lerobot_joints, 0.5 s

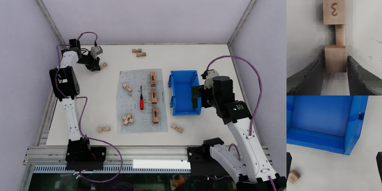R joints 12 46 51 -49 0 0, 222 -258 199, 72 16 -68, 22 -98 0, 86. L joints 9 142 118 -45 41 57, 541 309 20, 38 -60 -70, -83 -56 2, 21. Camera -173 1 948, 48 2 -88, 1 -100 -2
{"right_j1.pos": 12.5, "right_j2.pos": 46.1, "right_j3.pos": 51.5, "right_j4.pos": -48.6, "right_j5.pos": -0.1, "right_j6.pos": 0.1, "right_grip.pos": 99, "left_j1.pos": 9.2, "left_j2.pos": 141.9, "left_j3.pos": 118.1, "left_j4.pos": -44.8, "left_j5.pos": 40.8, "left_j6.pos": 57.3, "left_grip.pos": 24}

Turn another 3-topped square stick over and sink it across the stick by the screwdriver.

{"right_j1.pos": 14.4, "right_j2.pos": 47.2, "right_j3.pos": 51.2, "right_j4.pos": -45.3, "right_j5.pos": -0.7, "right_j6.pos": 2.0, "right_grip.pos": 99, "left_j1.pos": 9.2, "left_j2.pos": 140.8, "left_j3.pos": 118.5, "left_j4.pos": -45.2, "left_j5.pos": 40.6, "left_j6.pos": 57.4, "left_grip.pos": 0}
